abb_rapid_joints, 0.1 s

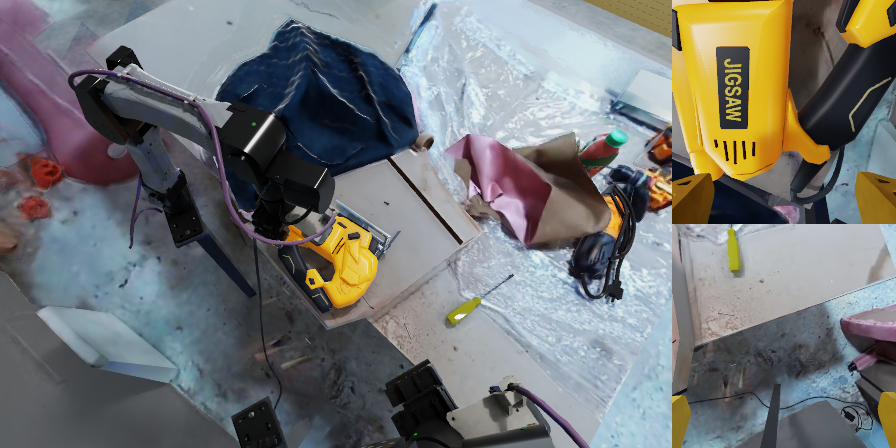R joints -13 76 98 -84 -6 -12, 269 -355 316, 47 0 -88, 1 -100 1, 93. L joints -51 103 99 -81 -4 8, 226 43 184, 11 -3 -99, -85 -51 -8, 68. Camera 164 -263 776, 21 40 -89, 89 -46 0
T_ROB_R: MoveAbsJ [-13.1,76.2,97.9,-84.2,-5.7,-12.1], vmax, fine, tool0;
T_ROB_R: g_MoveTo 93.0;
T_ROB_L: MoveAbsJ [-51.4,103.2,98.9,-80.5,-3.7,7.8], vmax, fine, tool0;
T_ROB_L: g_MoveTo 67.7;

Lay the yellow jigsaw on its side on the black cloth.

T_ROB_L: MoveAbsJ [-55.1,111.0,106.7,-83.5,-1.5,11.8], vmax, fine, tool0;
T_ROB_L: g_MoveTo 67.6;
